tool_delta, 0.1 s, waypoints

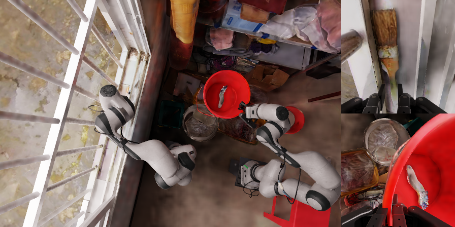R 440 1340 163, -27 94 18, -73 -33 59, 5. L -331 1192 71, -18 93 -31, 96 10 -26, 24. Camera 2176, -1 100 10, 100 1 0

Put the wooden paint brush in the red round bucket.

R500500500500500501495 L504504516501500498501
